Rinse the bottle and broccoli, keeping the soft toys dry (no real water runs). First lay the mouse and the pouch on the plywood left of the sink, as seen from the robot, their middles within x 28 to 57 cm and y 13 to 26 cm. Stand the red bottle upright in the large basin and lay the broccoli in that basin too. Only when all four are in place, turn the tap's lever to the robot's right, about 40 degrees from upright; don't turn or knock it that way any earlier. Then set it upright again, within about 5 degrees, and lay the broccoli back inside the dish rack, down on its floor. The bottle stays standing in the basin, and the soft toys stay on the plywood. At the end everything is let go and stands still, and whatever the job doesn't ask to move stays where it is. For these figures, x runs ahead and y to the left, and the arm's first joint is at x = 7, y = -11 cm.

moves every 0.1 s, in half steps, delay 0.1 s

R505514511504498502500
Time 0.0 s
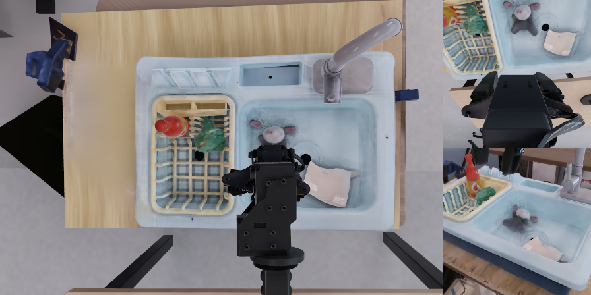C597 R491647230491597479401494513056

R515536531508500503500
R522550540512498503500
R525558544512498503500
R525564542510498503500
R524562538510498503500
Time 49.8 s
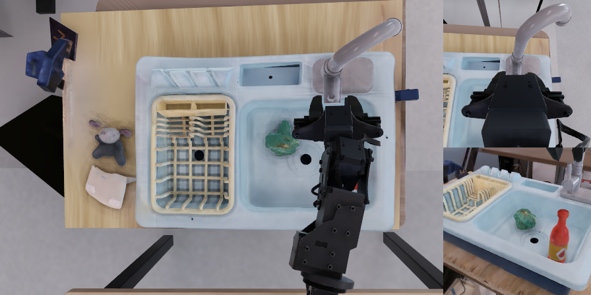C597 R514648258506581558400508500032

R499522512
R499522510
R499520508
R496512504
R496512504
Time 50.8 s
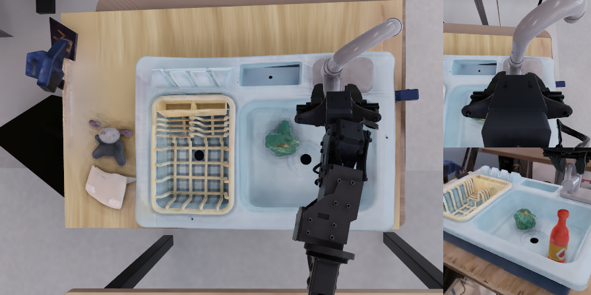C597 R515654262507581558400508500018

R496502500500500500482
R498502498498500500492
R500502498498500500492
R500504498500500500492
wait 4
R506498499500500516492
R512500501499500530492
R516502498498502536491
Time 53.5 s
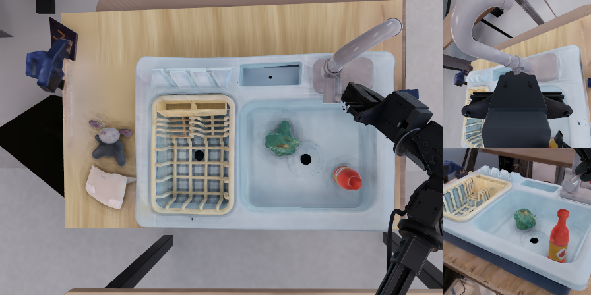C597 R520655262451565558420440500009

R484490498500498464492
R486492500500498464492
R486492500500498464492
R484492500502498462492
R486494500502500462492
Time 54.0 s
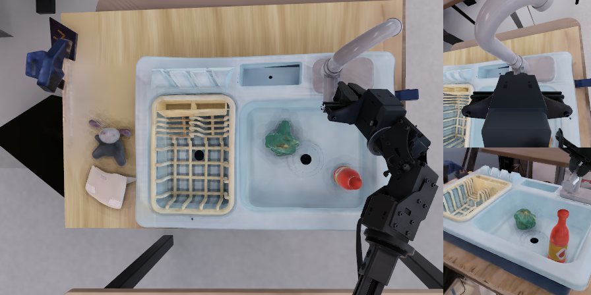C597 R517654262474578557405469500009

R484494498502498464492
R484494500502498466492
R486496500500498464492
R486498500500498464492
R488498499502498480522
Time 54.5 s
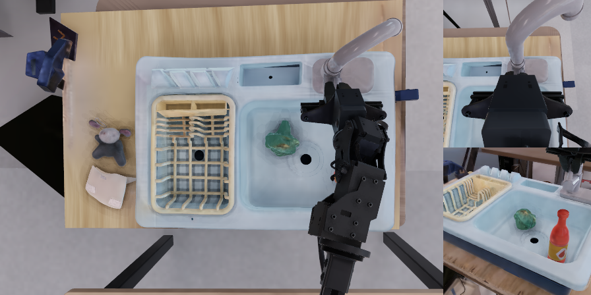C597 R514654262501583556400501500009

R490498499501498494522
R498500496500500498516
R498502496
R498502496
hold
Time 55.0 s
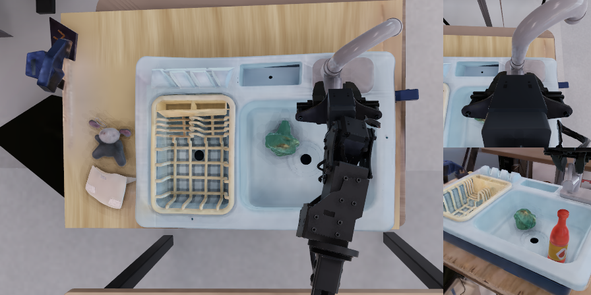C597 R514654263503582557400504500029

hold
hold
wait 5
R501484490500500500509
R502468478500500500509
R496460464490498503513
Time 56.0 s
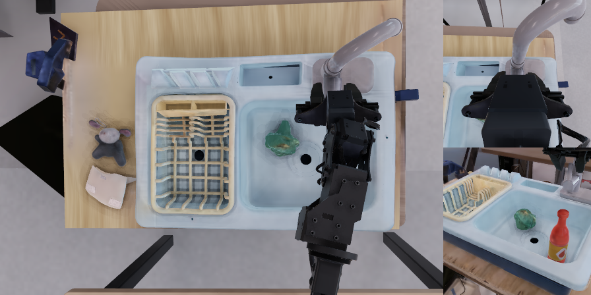C597 R514651261503581558400504500037

R491462453479494506509
R478482450473492509514
R467498451473492511510
R461524460469490511507
R463542470467490512500
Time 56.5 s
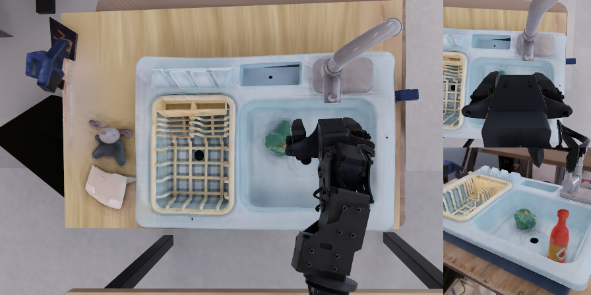C597 R509650248495593537400497494054

R462556486465490514500
R467564492465490514500
R480548498477494509500
R486538502481494508500
R488540501479494508500
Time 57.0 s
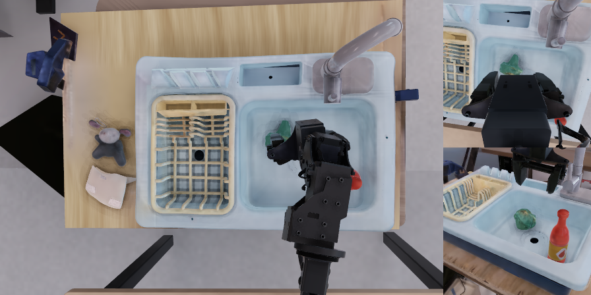C597 R502661245486598515401488490055

R488542501479494508500
R490522503489496505500
R492516503490496505500
R492516503490496505500
R492520503490496505500
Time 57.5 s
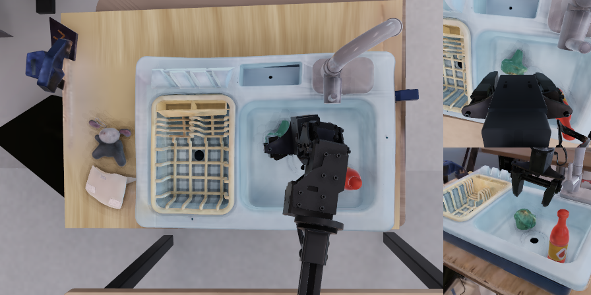C597 R501667245483598502402483490055

R494518503490496505500
R494516503494496505500
R492516503496496504500
R492516501
R494512501
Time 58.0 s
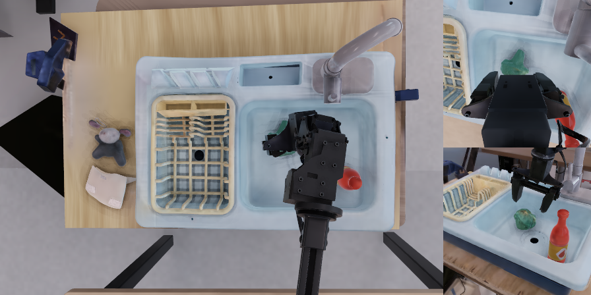C597 R500671245481598497402481490055

R496506500
R496504500
R496504500
R496504502
R496504502
R498504500
hold
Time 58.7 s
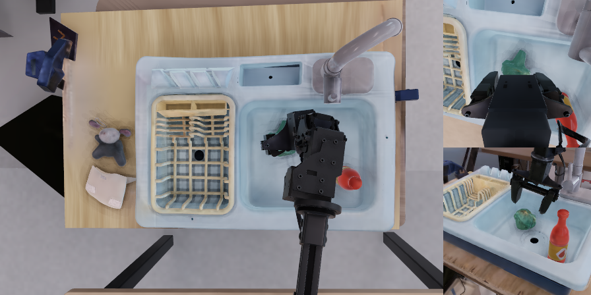C597 R500671245480598497403480489055

hold
R494518501
R490530499
R492528497
R494526497
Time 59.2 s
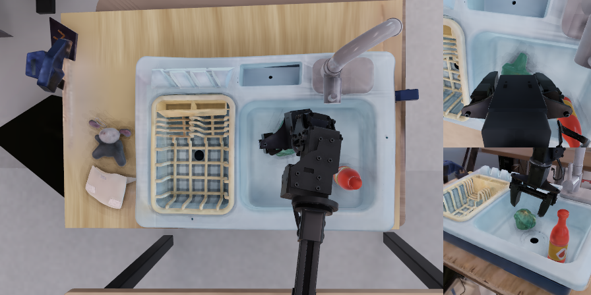C597 R498675246480598497403480488055

R494524499
R494522499
R496518496
R498512496
R498512498
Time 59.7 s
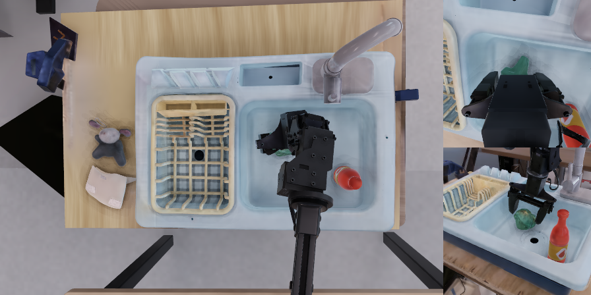C597 R498679245480598497403480488055

R496514498
R496516498
R498514498
R498506498500500500460
R500504498500500500460
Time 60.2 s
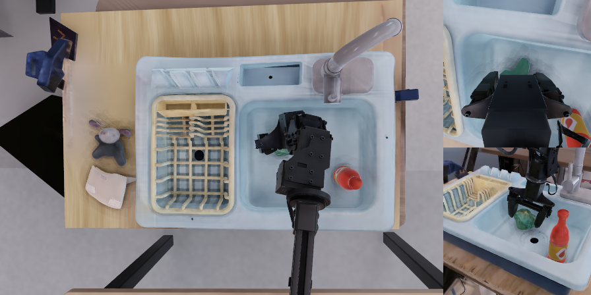C597 R497682246480598497403480488053

R500502500502500500460
R500502498500500500460
R500502498500500500460
hold
hold
hold
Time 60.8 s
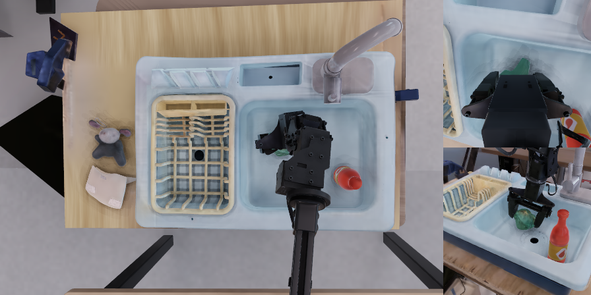C597 R497682246480598497403480488053

hold
R500486500
R500470500
R496450498502488498490
R494436497502478496490
R480428498508470495490
R467432496507468491490
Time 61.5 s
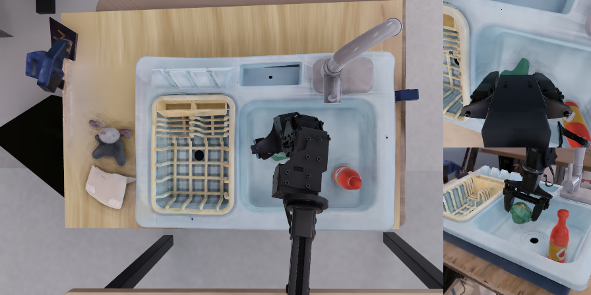C597 R495674244481598494405480477053

R455442491505466491490
R449448490507466493490
R442458488507466491490
R438464487505464491490
R434476483505464493490
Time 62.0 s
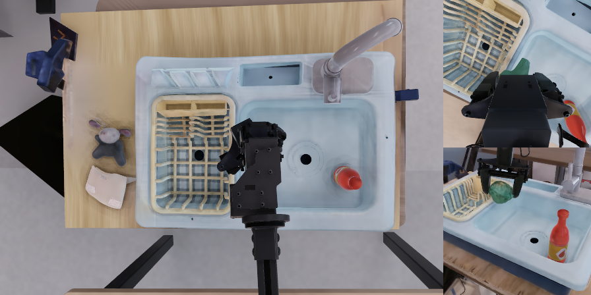C597 R481665240488599492415486450053

R436482481507466491490
R437496479505466491490
R437508477505464493490
R447526478504478496490
R458538480502492496490
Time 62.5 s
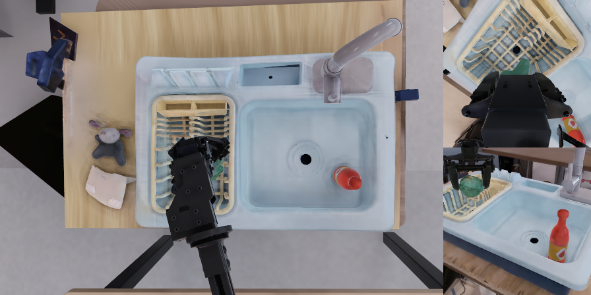C597 R466666235494600494431492428053

R479526488
R489526495
R496534498
R497536494
R498520496
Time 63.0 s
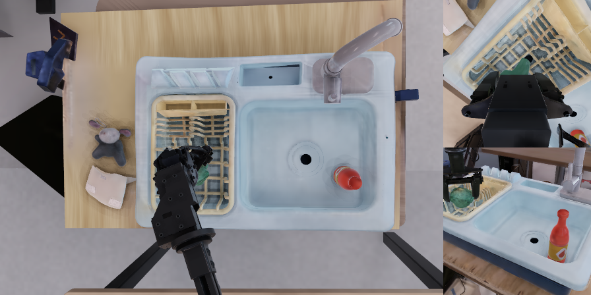C597 R462672233494600495432493427053

R500514500
R502516502
R502518500
R502516502
R502508502
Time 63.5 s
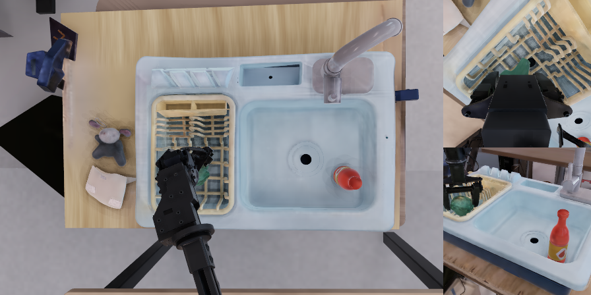C597 R461677233495600495432493427053

R502508502
R502512502
R502514502
R502510502
hold
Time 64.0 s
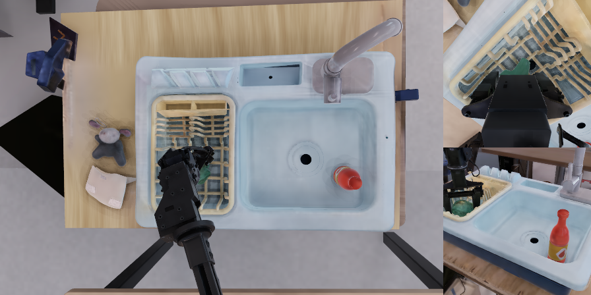C597 R461680233495600495432493427053

hold
R502502502502502500514
hold
hold
hold
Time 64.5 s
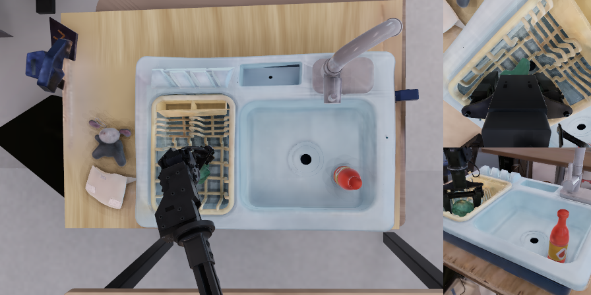C597 R461680233495600496432493427055

hold
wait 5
R500476500
R500454504
R493438511
R484428518
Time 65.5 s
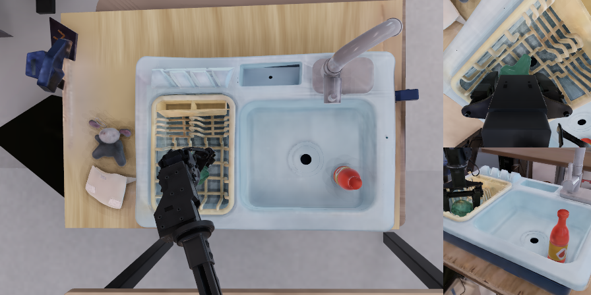C597 R462677233496600493431492428055

R471436525
R459448529
R452466525
R458482521
R466490516
